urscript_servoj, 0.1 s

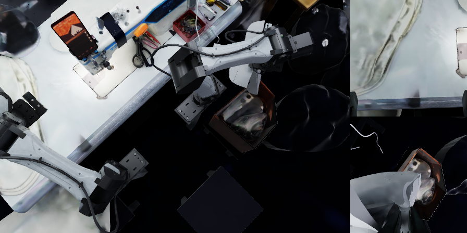R joints -118 67 62 -74 -11 -61, -73 -412 167, 8 -24 -97, -83 -55 7, 8. L joints 12 78 98 -82 6 12, 284 253 308, 47 -1 -88, -2 -100 0, 98. Camera -117 42 1075, 13 -12 -98, -70 -72 0
servoj([-2.0664, 1.1760, 1.0747, -1.2877, -0.1912, -1.0732]) # right
rq_move(233) # right
servoj([0.2117, 1.3548, 1.7032, -1.4346, 0.1063, 0.2106]) # left
rq_move(0) # left

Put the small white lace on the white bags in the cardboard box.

servoj([-2.1403, 1.2048, 1.0229, -1.2382, -0.2175, -1.0383]) # right
rq_move(255) # right
